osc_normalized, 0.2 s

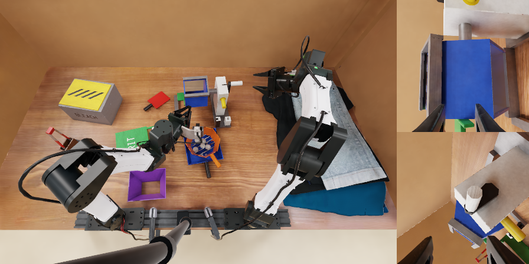R 465 -273 236, 53 70 -49, -61 -9 -79, 43. L 374 -14 166, 88 -45 -14, -16 0 -99, 25. Camera -48 -50 805, 46 0 -89, 0 -100 0

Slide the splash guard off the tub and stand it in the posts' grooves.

[0.000, -0.003, -0.001, 0.000, 0.000, 0.000, 0.07, 0.004, 0.130, 0.010, -0.089, 0.035, 0.093, 0.48]
